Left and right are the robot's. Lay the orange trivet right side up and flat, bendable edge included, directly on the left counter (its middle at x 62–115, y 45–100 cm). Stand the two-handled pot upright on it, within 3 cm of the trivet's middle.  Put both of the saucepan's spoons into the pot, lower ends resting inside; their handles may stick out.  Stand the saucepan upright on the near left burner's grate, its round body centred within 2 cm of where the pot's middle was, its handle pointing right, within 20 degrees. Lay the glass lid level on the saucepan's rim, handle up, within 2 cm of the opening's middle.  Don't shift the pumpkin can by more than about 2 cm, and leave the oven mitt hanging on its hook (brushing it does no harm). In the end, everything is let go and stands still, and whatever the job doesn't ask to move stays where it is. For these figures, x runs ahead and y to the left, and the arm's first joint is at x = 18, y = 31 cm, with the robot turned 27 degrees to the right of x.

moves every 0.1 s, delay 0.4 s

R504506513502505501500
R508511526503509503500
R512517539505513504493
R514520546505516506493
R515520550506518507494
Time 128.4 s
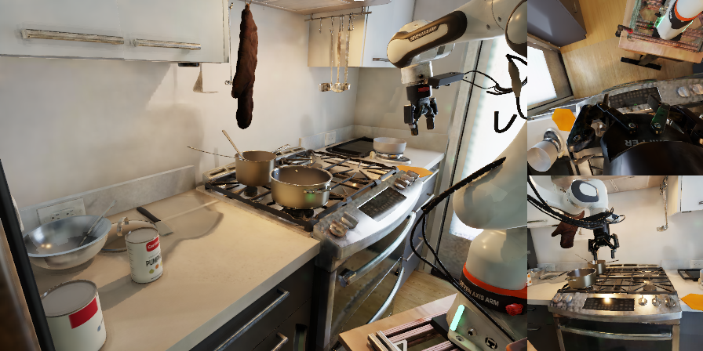C520 R634557508522597489417513446088e632486396

R510514540504514505500
R510513540504514505495
R508513542505515505495
R510515547506516506500
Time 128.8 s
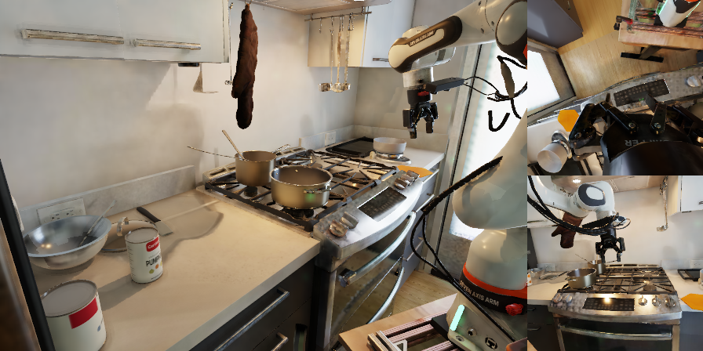C520 R638561516518598491412513455081e631486402

R509512538505513505500
R511513539505514505495
R511514542505515505495
R512515547506516506500
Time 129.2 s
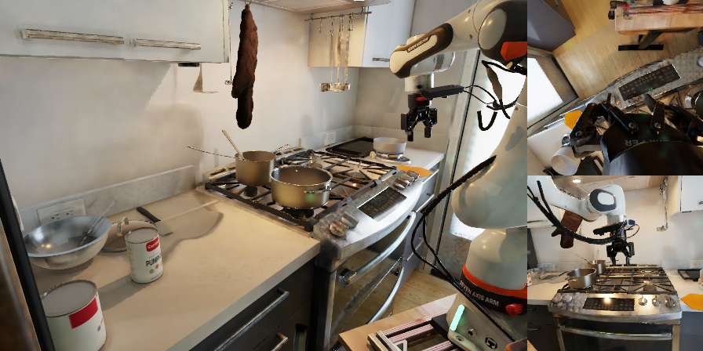C520 R641566527513599493406510467076e630487411

R510512538504513505500
R512514540505514505500
R512515542505515506500
R514516546506516507500
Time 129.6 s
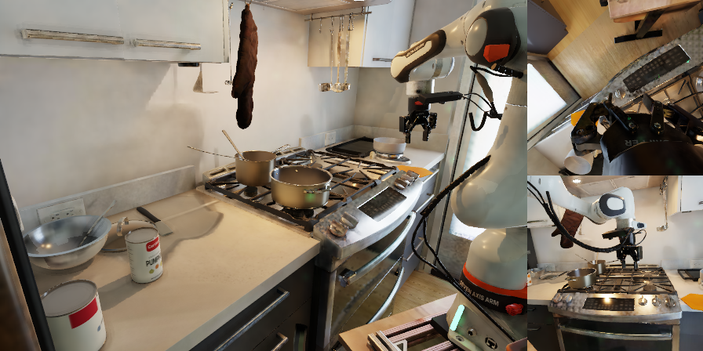C520 R644570537509600497402508480071e629488419

R517518548507517509491
R520520550507518509491
R519518545507517509493
R520519545507517510500
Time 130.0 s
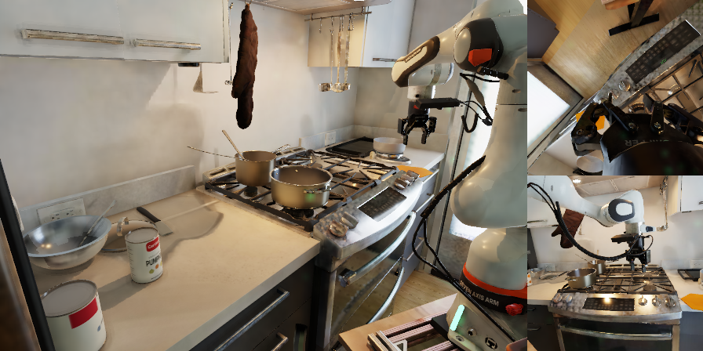C520 R648575547504600501400504493071e629491427

R521519545508518511500
R518515538507515510500
R522516538508516511493
R524517538508517513493
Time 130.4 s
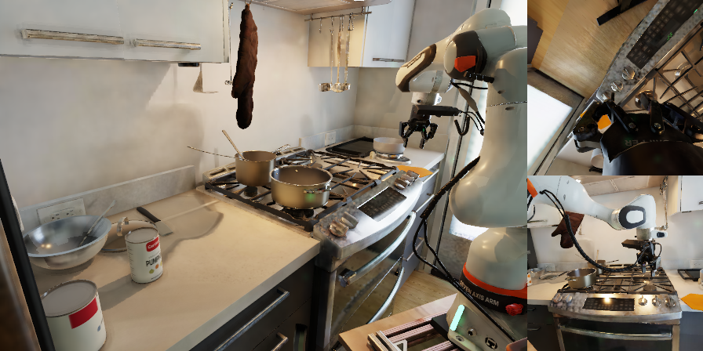C520 R653580559496600508400495509062e630495436

R519512531507514511494
R522514530508514513500
R523515532509515515500
R526516532511515518494
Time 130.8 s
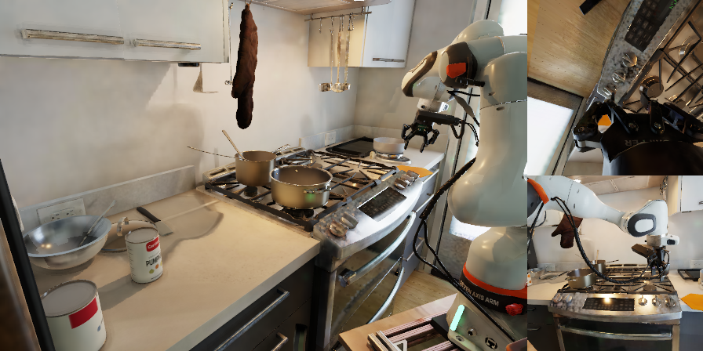C520 R658586569487598516404484522058e633500444

R530518531512515519494
R533519528513514519493
R533518526513514520500
R532516523514513520500
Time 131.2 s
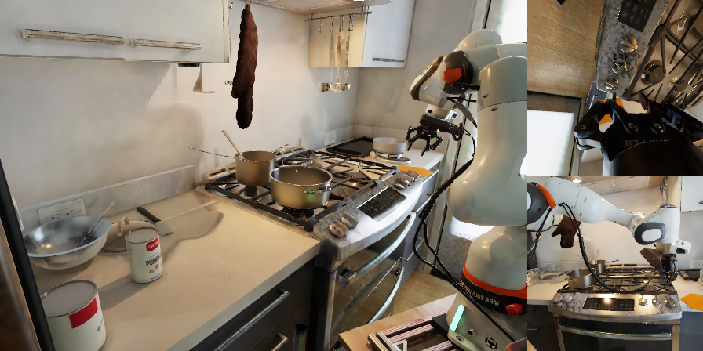C520 R665590576478594527412469535055e636504448

R532514521514512520500
R533513520515512520500
R533513519515512520500
R533513519515512520493
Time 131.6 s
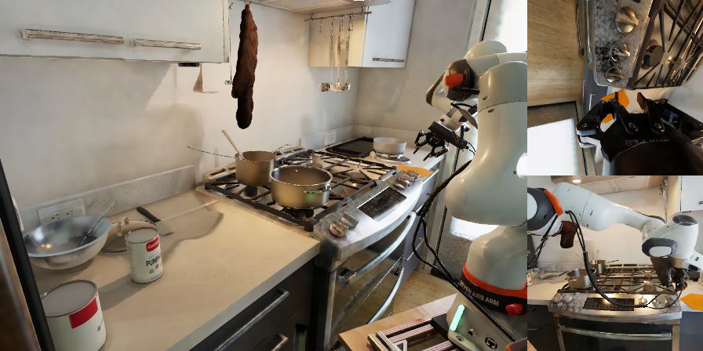C520 R674596582466584541426449544047e643508452

R532513518514512520493
R523509515511508515495
R519507514510507513500
R516503513510505512500
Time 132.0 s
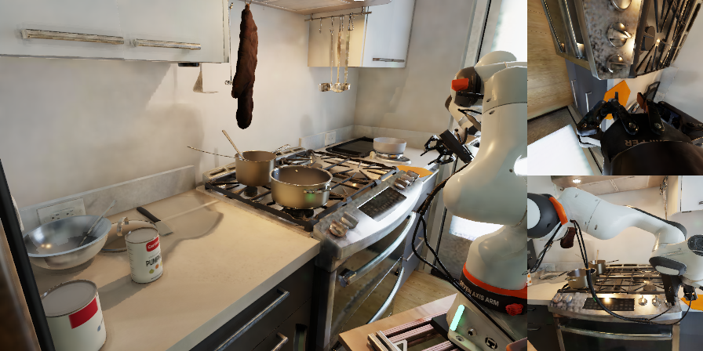C520 R684600586456570557445429544046e651513455

R514501513509505512500
R514502510509504511500
R511501508507503508500
R509500507506502506500
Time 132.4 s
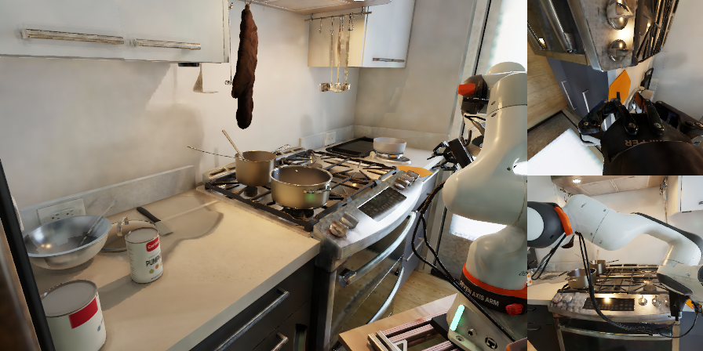C520 R692605589454557568461418542040e658518456

R508499507506502506500
R508499507506502506500
R509500507506503507500
R510501506506503507500
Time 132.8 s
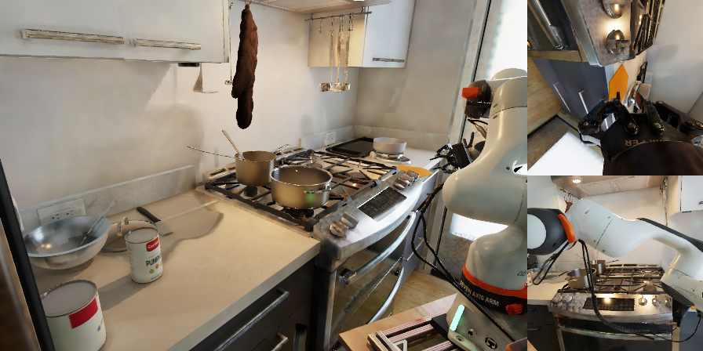C520 R695606591453549573470413539040e661522457

R508500505506502505500
R506499504505501504500
R503497503504500502500
R502496503503499502500
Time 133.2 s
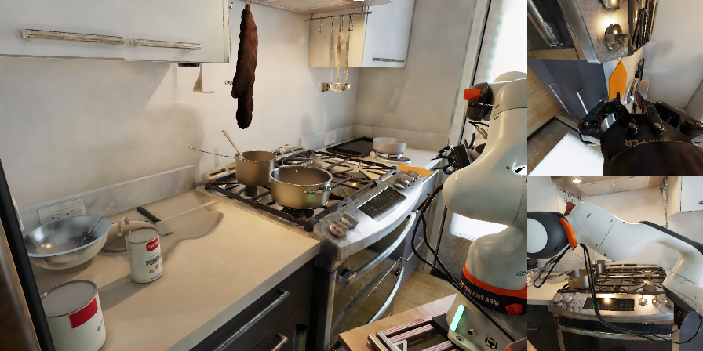C520 R697607592453544576476410537040e663524458

R501496503503499502500
R501497503503499502500
R502498502503500502500
R502498502
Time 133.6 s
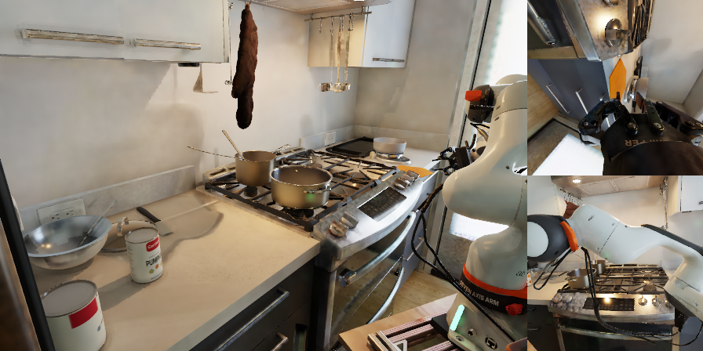C520 R699608593453542578479409536040e664525458

R502498502
R502498502
R502498502
R502498501
R502499501
hold
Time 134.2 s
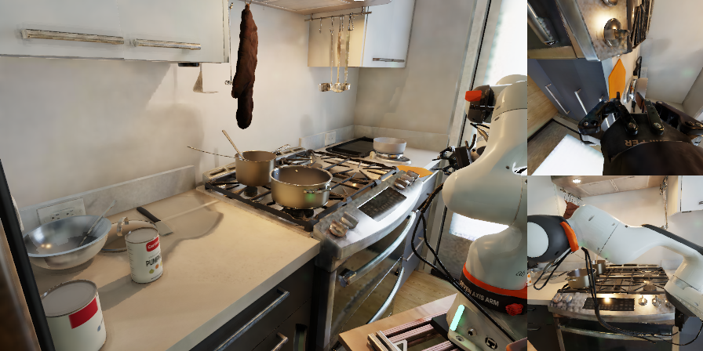C520 R698607593453541578479409535040e665525458

hold
R499499501
R498499501
hold
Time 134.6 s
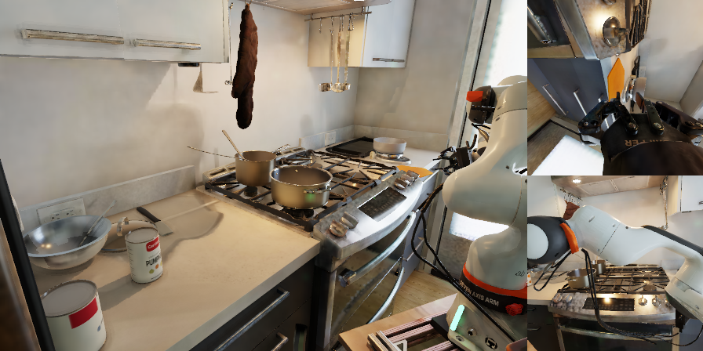C520 R699607593452539579480408533040e665526458

hold
hold
hold
R500507501503500502500
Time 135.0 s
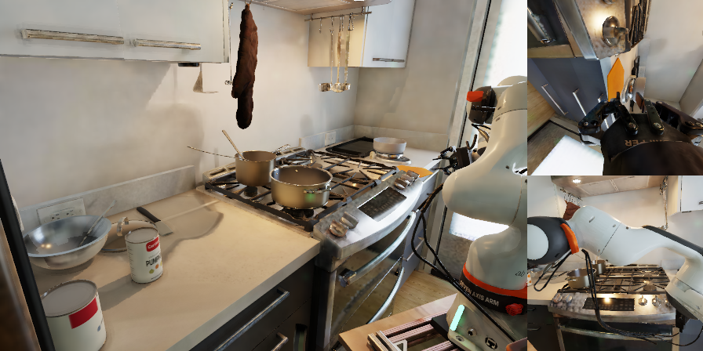C520 R699607593452538579480408533040e666526458

R500515503507500504500
R500528505513500508500
R502540507517500510500
R503544510519500512500
R503545513519500512500
R499534519515500509500
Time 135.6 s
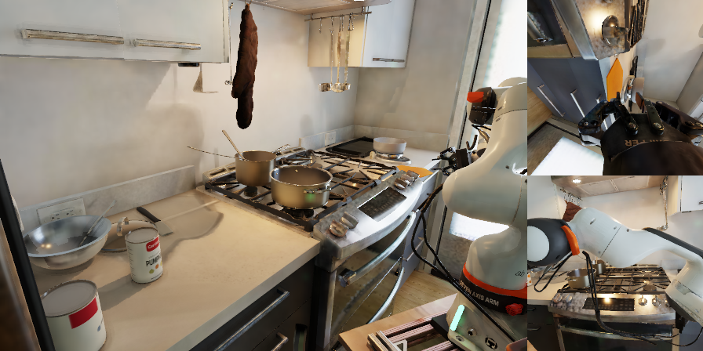C520 R698608594451534580482406529040e667528458

R494522525511500506500
R490509529506500503500
R487501530503499501500
R486498528
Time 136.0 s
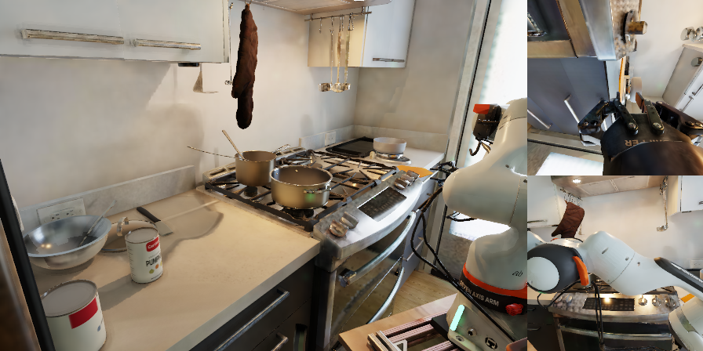C520 R698620595449513585494401512040e674541460

R486501527
R489504520
R493507514496501500500
R497507509496501500460
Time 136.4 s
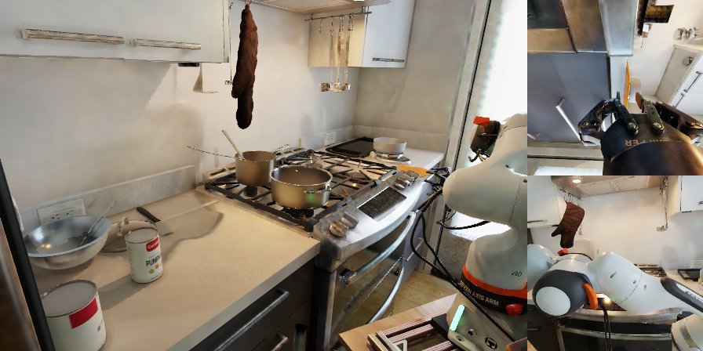C520 R696624601448503585498400503040e676552463

R499507506496501501460
R499507505496501501463
R499507504496501501473
R498507504496501501483
